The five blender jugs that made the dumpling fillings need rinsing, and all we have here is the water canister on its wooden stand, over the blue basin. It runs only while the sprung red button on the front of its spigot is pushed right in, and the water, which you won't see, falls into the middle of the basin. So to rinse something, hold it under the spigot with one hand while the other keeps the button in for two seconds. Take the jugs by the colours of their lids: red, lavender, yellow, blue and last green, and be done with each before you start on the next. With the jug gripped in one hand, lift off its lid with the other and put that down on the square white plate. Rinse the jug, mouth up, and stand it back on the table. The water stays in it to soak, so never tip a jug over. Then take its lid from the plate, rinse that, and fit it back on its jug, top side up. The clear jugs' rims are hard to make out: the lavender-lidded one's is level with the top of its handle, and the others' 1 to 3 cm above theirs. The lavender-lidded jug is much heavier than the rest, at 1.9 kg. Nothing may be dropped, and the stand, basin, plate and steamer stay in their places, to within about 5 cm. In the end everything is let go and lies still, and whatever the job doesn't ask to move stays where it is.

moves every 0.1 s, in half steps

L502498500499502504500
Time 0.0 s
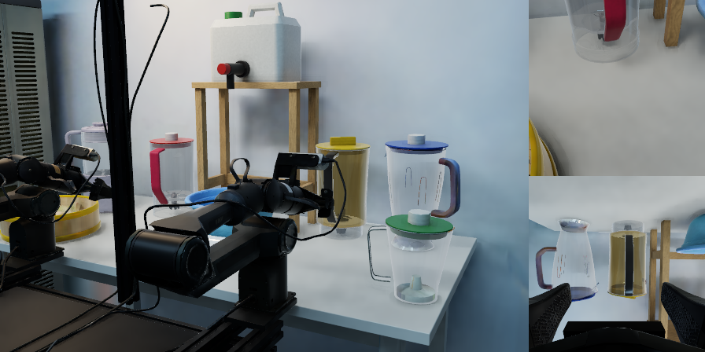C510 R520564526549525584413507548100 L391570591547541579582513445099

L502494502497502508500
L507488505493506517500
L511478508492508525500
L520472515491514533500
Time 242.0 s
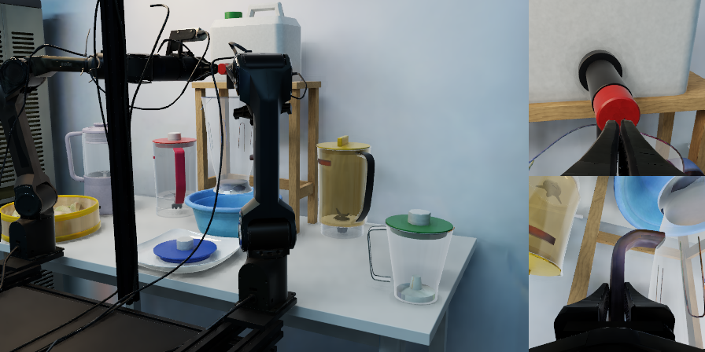C510 R501534596530563572405516526016 L468494594564503577576505436000

L519490519
L520488517
L518488517
L514490512
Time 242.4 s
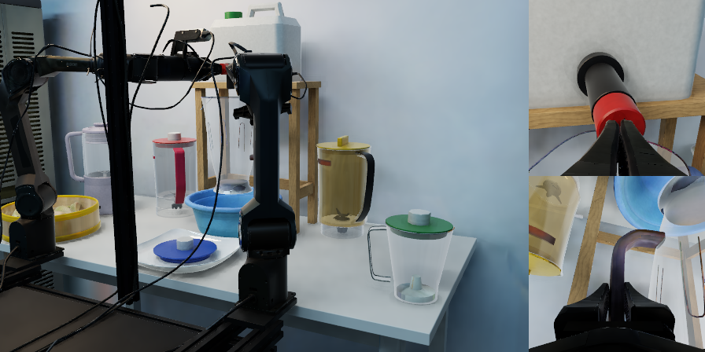C510 R501534596530563572405516526016 L471494597565503576576505435000

L513490510
L512488512
L516488515
L514490514
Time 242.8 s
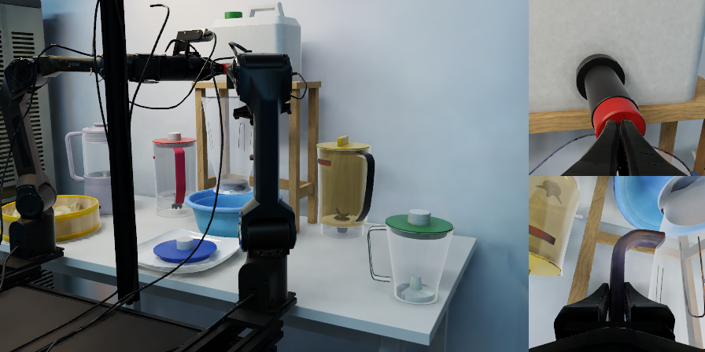C510 R501534596530563572405516526016 L472494599565503576576505435000

L511490510
L509490507
L507490505
L507490505
L507490505
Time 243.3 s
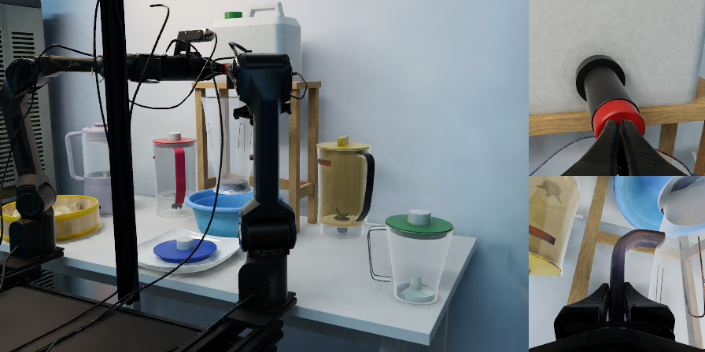C510 R501534596530563572405516526016 L472494599565503576576505435000

L507490505
L505492505
L505492505
L505492505
L505492507
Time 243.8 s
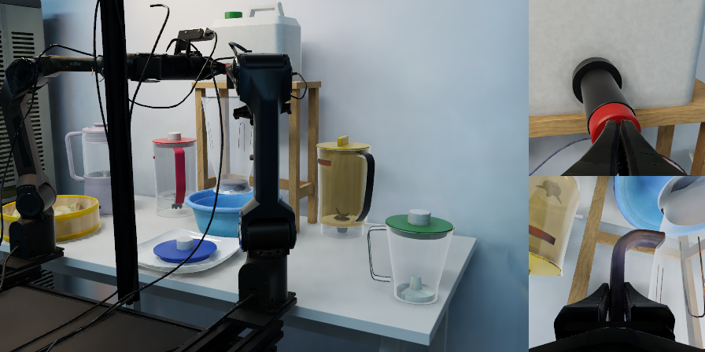C510 R501534596530563572405516526016 L473493599566503575575504434000

L503494507
L503494507
L503496507
L501496506
L501496508
L501496508
L501496508
L501496506
L501496506
L501496508
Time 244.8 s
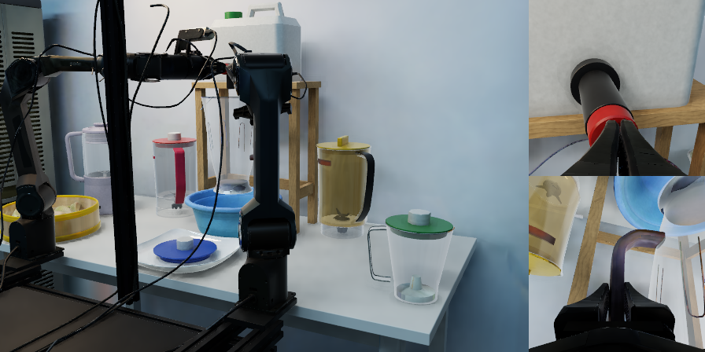C510 R501534596530563572405516526016 L473493599566503575575504434000

L501496508
L501496506
L501496506
L501496508
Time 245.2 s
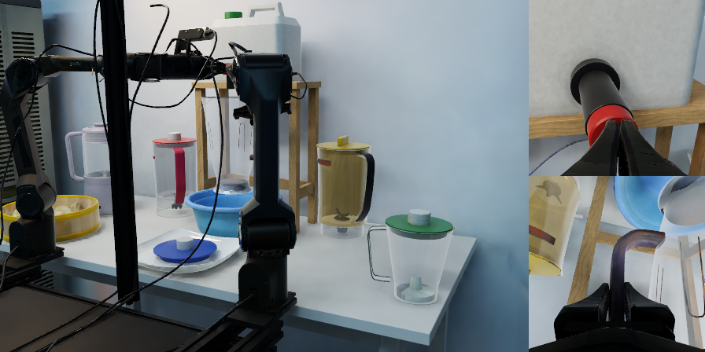C510 R501534596530563572405516526016 L473493599566503575575504434000

L501496508
L501496506
L501496506
L501496508
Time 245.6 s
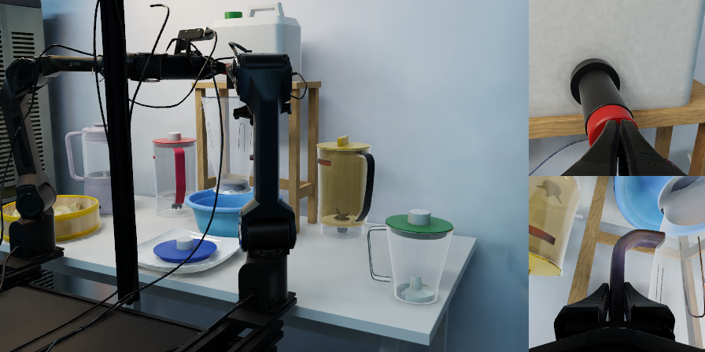C510 R501534596530563572405516526016 L473493599566503575575504434000

L501496508
L501496506
L501496508
L501496508
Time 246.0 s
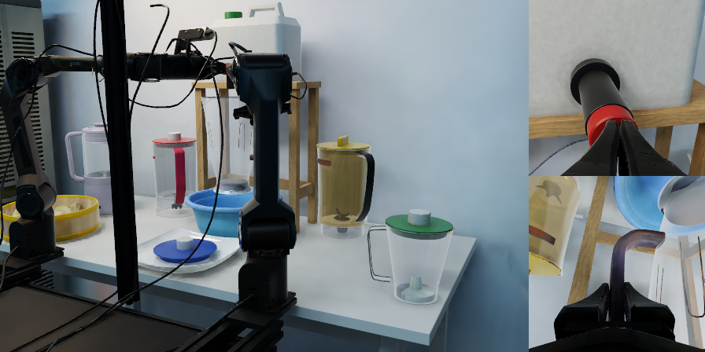C510 R501534596530563572405516526016 L473493599566503575575504434000

L501496506
L501496508
L501496508
L501496506
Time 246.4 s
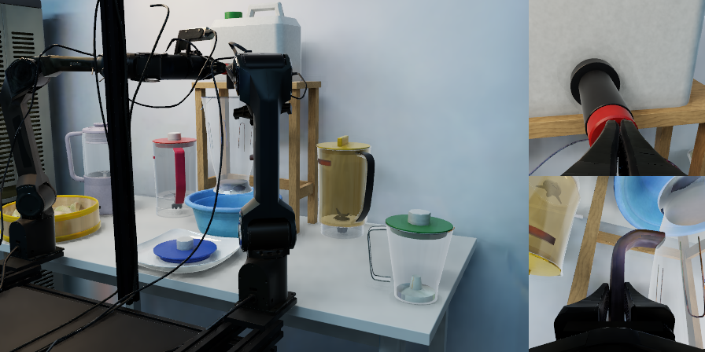C510 R501534596530563572405516526016 L473493599566503575575504434000

L501496506
L501496508
L501496508
L501496506
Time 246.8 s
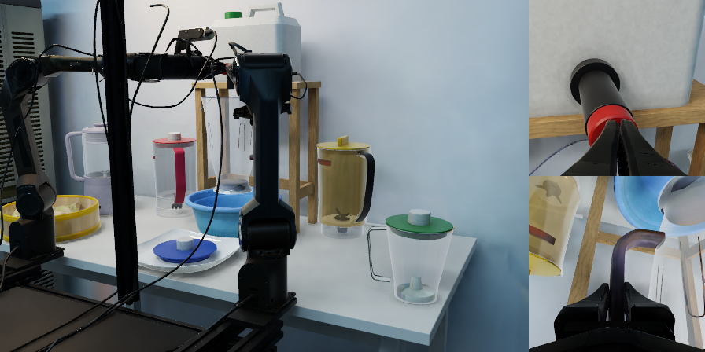C510 R501534596530563572405516526016 L473493599566503575575504434000

L498498502
L495498495
L488500484
L480502473
R506500491500500502490 L475504464
R507502481499500504490 L471504463
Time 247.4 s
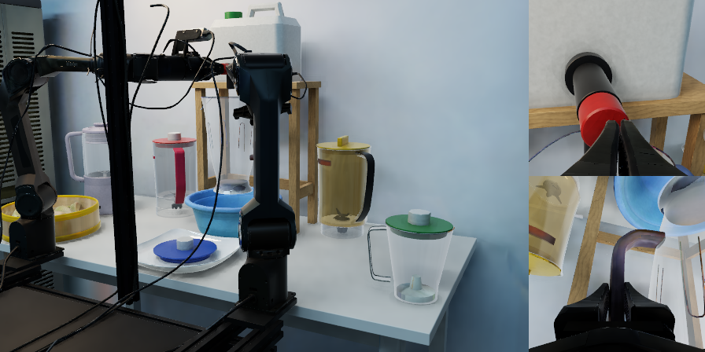C510 R501534595530563572405516526016 L472494594567504574574505433000

R519500458 L472500469
R528498436498500502490 L473496476
R546494426500504500490 L478494486
R554494426500506498490 L483494493
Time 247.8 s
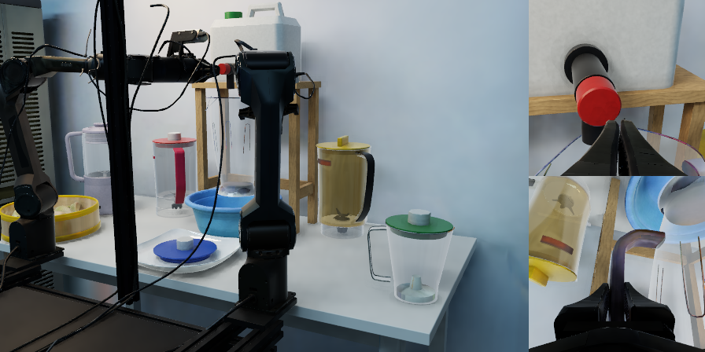C510 R506534586531564571405515527016 L470495591566504575575505433000

R557496432502508498490 L486492496
R559500434502512500490 L488492496
R561500437504514501490 L488492496
R563502437506516501490 L490494498
